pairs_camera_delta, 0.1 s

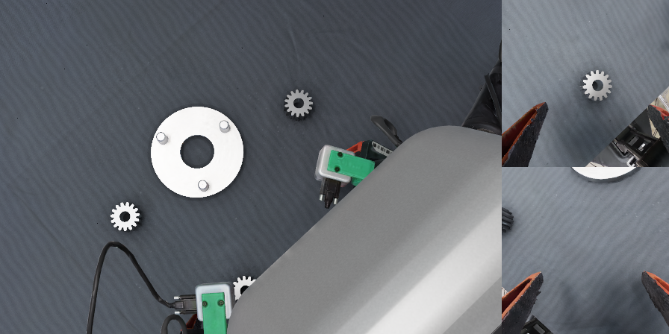R 122 36 866, -54 14 83, 24 -92 30, 90. L -20 198 825, 15 -32 93, 98 -10 -19, 90. Camera 921, 0 -15 -99

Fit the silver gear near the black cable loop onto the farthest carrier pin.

L: position x=-26 y=-22 z=-1 rotation rx=-0.7 ry=-1.7 rz=+2.9
